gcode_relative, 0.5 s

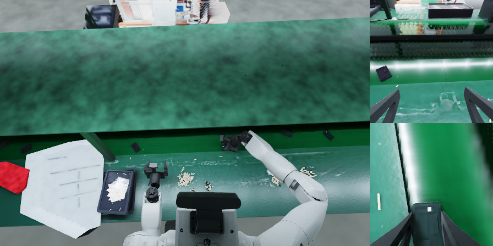R 597 -185 14, 6 49 -87, 99 -14 -1, 39. L 448 246 136, 94 -1 -33, 0 -100 1, 89. Camera 54 49 1387, 47 3 -88, 1 -100 -2

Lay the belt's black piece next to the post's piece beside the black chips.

T1 G91 G1 X-94.2 Y78.2 Z24.4 A0.2 B-0.1 C0.0 S29.9
T2 G91 G1 X0.0 Y0.0 Z0.0 A0.0 B0.0 C0.0 S89.0
